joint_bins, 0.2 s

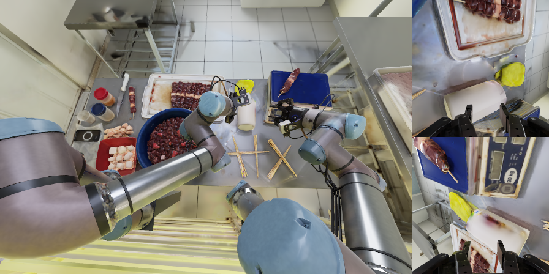R joints 46 -96 131 -131 -46 -140, 504 -348 183, 53 46 -71, -80 0 -60, 44. L joints 34 -72 108 -160 -83 50, 517 -171 180, 41 -40 -82, 86 -13 49, 44. Camera 166 -49 812, 30 3 -95, 4 -100 -2

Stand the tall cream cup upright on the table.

128 128 128 128 128 128 128 128 128 128 128 128 128 127
